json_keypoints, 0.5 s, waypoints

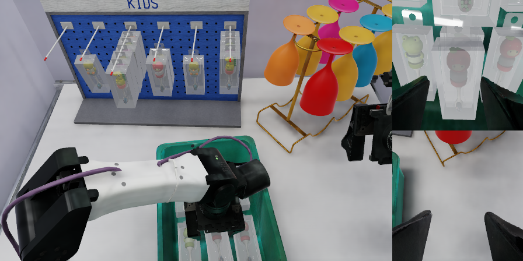R 257 -298 274, 84 8 -53, 9 -100 0, 65. L 162 -7 67, 22 6 -97, 15 -99 -2, 66. Camera -122 -4 751, 65 5 -76, 2 -100 -4
{"right": {"points": [155.4, -307.0, 338.1, 252.7, -255.2, 274.2, 260.5, -340.4, 274.3]}, "left": {"points": [135.2, -13.5, 183.7, 168.9, -49.3, 66.0, 155.5, 36.1, 67.9]}}

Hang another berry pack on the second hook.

{"right": {"points": [155.4, -307.0, 338.0, 252.7, -254.9, 274.2, 260.5, -340.7, 274.2]}, "left": {"points": [136.0, -15.1, 172.6, 170.2, -51.6, 55.4, 156.7, 33.0, 56.5]}}
